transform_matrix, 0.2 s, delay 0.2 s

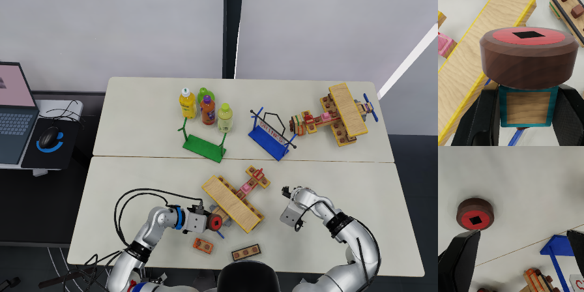R 324 -185 104, 34 -2 -94, 45 88 14, 69. L 234 96 126, 9 -77 -63, -93 15 -32, 31. Camera 41 49 1048, 44 2 -90, 2 -100 -2
right matrix: -0.828 0.448 0.336 0.324 0.469 0.883 -0.021 -0.185 -0.306 0.141 -0.942 0.104; gripper: 0.069
left matrix: -0.342 -0.935 0.093 0.234 -0.619 0.150 -0.771 0.096 0.707 -0.322 -0.630 0.126; gripper: 0.031

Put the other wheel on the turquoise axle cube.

right matrix: -0.727 0.578 0.371 0.336 0.542 0.814 -0.208 -0.224 -0.422 0.051 -0.905 0.083; gripper: 0.070
left matrix: -0.343 -0.935 0.094 0.234 -0.618 0.149 -0.772 0.096 0.707 -0.322 -0.629 0.126; gripper: 0.016
